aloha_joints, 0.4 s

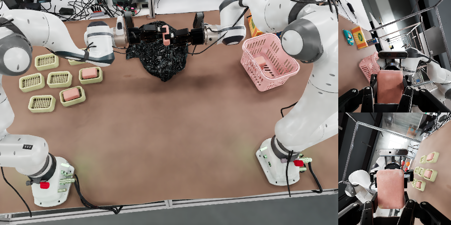R joints 11 21 12 -121 106 106 -74, 496 -54 295, -3 100 1, 34 2 -94, 54. L joints -8 31 -30 -107 -107 124 73, 527 -44 306, 3 -100 0, -34 -1 94, 54. Camera -288 -18 1116, 45 -2 -90, -8 -100 -2
[-0.143, 0.548, -0.526, -1.859, -1.868, 2.169, 1.270, 0.59, 0.192, 0.359, 0.207, -2.118, 1.842, 1.843, -1.294, 0.60]

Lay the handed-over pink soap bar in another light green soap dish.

[-0.144, 0.548, -0.526, -1.859, -1.868, 2.169, 1.270, 0.15, 0.192, 0.357, 0.209, -2.119, 1.844, 1.845, -1.292, 0.75]
